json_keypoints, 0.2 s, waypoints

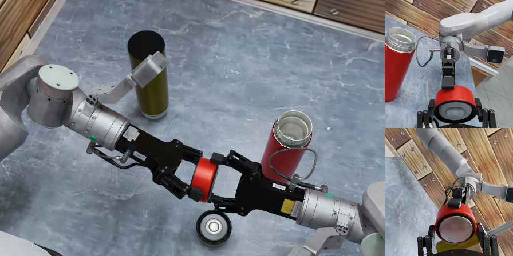R 355 -75 196, 3 100 0, 50 -1 86, 69. L 347 -51 201, -14 -96 -25, -87 0 50, 66. Camera 85 -114 865, 46 13 -88, 28 -96 1
{"right": {"points": [351.6, -195.3, 195.8, 332.3, -74.7, 157.3, 377.0, -75.9, 234.4]}, "left": {"points": [364.5, 63.4, 231.6, 310.4, -51.5, 222.5, 384.5, -51.1, 179.6]}}

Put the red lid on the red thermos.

{"right": {"points": [348.6, -191.7, 197.6, 327.6, -71.4, 158.9, 373.1, -72.1, 236.5]}, "left": {"points": [364.8, 63.2, 231.8, 328.4, -51.7, 212.2, 366.7, -51.5, 190.1]}}
